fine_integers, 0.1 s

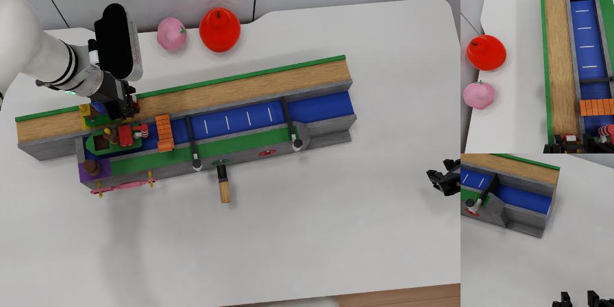R 291 -315 171, 32 14 -94, 41 -91 0, 28. L 477 183 162, 10 -26 -96, -99 -9 -8, 31. Camera 165 48 932, 25 -3 -97, -12 -99 0
29100,-31548,17122,-29515,-6409,-5359,2794,47735,18347,16173,21963,-20350,3839,3077

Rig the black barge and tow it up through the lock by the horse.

29108,-31551,17124,-29514,-6434,-5373,2754,47401,19110,18657,22004,-20367,3845,2978
